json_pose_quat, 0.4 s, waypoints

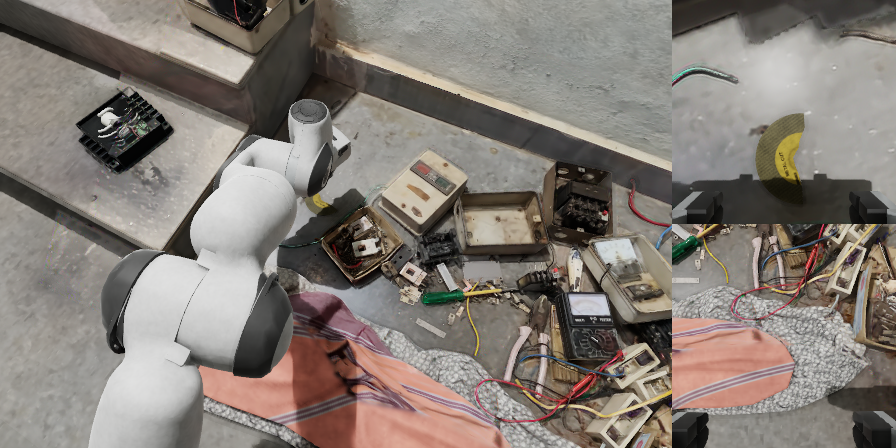R 336 -255 329, 2 -1 -100, 1 -100 1, 78. L 698 413 101, 3 0 -100, 95 -31 3, 69. Camera 263 118 1000, 37 20 -91, 50 -87 1
{"right": {"position": [0.336, -0.255, 0.329], "rotation": [0.007, 1.000, 0.004, 0.011], "gripper": 0.078}, "left": {"position": [0.698, 0.413, 0.101], "rotation": [0.009, 0.808, 0.589, 0.013], "gripper": 0.069}}

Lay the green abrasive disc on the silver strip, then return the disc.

{"left": {"position": [0.691, 0.413, 0.104], "rotation": [0.000, 0.808, 0.588, 0.004]}}
